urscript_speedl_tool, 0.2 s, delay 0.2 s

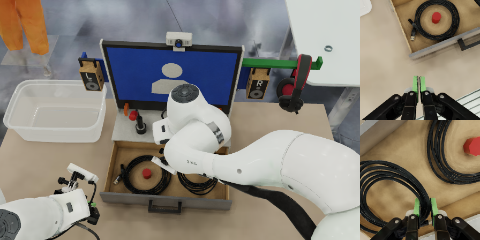R 11 941 508, 0 100 0, -84 0 55, 16. L -248 869 324, 20 87 46, 91 1 -41, 2. Camera 1009, 0 82 58, 100 0 0

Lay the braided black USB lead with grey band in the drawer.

speedl(in_tool([0.002, 0.004, 0.032, 0.00, 0.00, 0.00]), a=5) # right
rq_move(255) # right
speedl(in_tool([0.000, 0.000, 0.000, 0.00, 0.00, 0.00]), a=5) # left
rq_move(251) # left
